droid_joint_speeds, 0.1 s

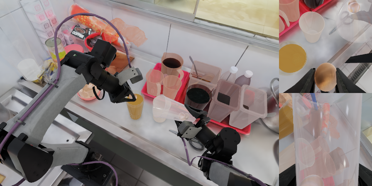R joints 10 87 23 63 -55 -57, 310 -37 207, 43 90 -1, 50 -23 83, 68. L joints 2 67 73 -72 32 34, 248 151 272, 37 -52 -77, -66 -73 17, 23. Camera -60 -49 767, 54 29 -79, 48 -88 0

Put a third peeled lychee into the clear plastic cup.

[0.00, 0.00, 0.00, 0.00, 0.00, 0.00, 0.26, -0.56, -0.03, -0.08, 0.38, -0.08, 0.04, 0.77]
